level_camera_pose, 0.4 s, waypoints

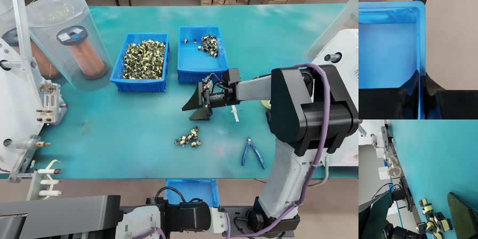R 33 500 315, -94 34 6, 34 94 7, 87. L 50 626 -41, 59 80 -4, 0 -4 -100, 4. Camera 550, -1 87 49, 100 1 0
R508625329406534506534594507087 L513656240559580496500496400004

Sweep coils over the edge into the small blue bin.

R507626327405531502531595504087 L519653243565576500500500400000
